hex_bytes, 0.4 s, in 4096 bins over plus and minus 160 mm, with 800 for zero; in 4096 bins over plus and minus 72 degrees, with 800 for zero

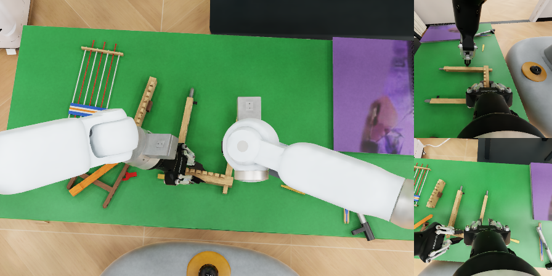R 75 1154 291, -1 97 23, 100 1 1, 24. L -9 1180 229, 56 82 -11, -18 0 -98, 20. Camera 1461, 0 97 26, 100 0 0

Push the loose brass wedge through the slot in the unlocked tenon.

5FAADA7608C87D64BAC28800800800800800800FFF
